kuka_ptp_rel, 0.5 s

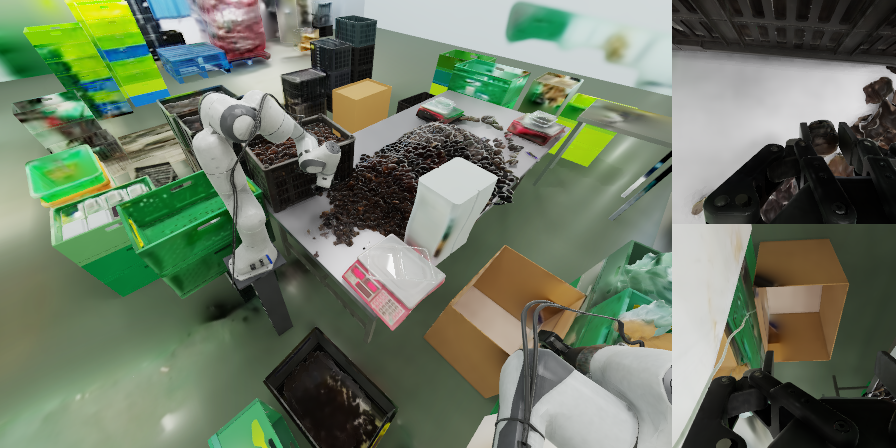R joints 3 -63 9 -160 5 125 7, 345 -440 399, 48 2 -88, 0 100 2, 87. L joints -3 -6 10 -151 37 141 64, 413 617 129, -1 36 -93, 100 3 0, 30. Camera -131 -254 994, 40 54 -74, 80 -60 0

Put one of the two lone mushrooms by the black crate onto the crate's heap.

L: PTP_REL {A1 -0.09, A2 -13.90, A3 0.35, A4 6.72, A5 -5.01, A6 -18.36, A7 11.18}
L: GRIP(30.7)
